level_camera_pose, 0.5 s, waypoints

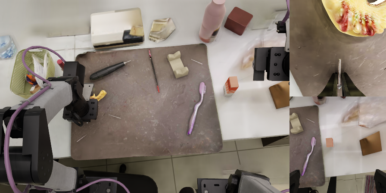R 274 551 274, 2 89 46, 100 -1 -3, 90. L -235 844 237, 0 100 -4, 100 0 -2, 5. Camera 861, -5 94 34, 100 5 0
R569638319502589546600499497090 L441711309500600496600500498005

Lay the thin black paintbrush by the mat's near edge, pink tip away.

L441695312500600500600500498000
